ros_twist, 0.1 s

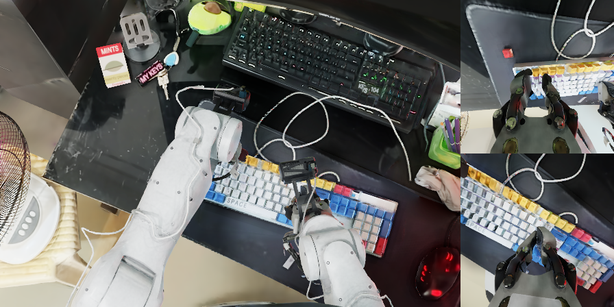R 394 -142 46, 56 8 -82, 13 -99 0, 0. L 492 2 55, 9 -15 -99, -38 -92 10, 18. Camera 194 19 1327, 23 -2 -97, -7 -100 0

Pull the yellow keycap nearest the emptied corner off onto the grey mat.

right_twist: {linear: {x: 0.000, y: 0.000, z: 0.000}, angular: {x: 0.00, y: 0.00, z: 0.00}}
right_gripper: {position: 0.000}
left_twist: {linear: {x: 0.000, y: 0.000, z: 0.000}, angular: {x: 0.00, y: 0.00, z: 0.00}}
left_gripper: {position: 0.018}
